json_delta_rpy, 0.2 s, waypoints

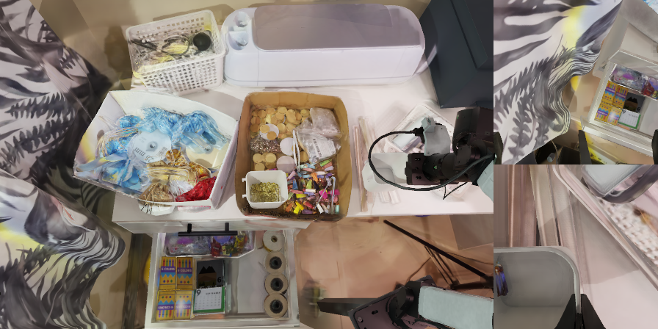R 263 -461 92, 34 -3 -94, -34 -94 -9, 2. L 275 361 316, 48 1 -88, 3 -100 0, 98. Camera 147 -10 776, 36 -14 -92, -36 -93 0

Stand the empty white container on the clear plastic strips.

{"right": {"position": {"x": -1.0, "y": -0.6, "z": -6.7}, "grip": 0.00}, "left": {"position": {"x": 0.0, "y": 0.0, "z": 0.1}}}
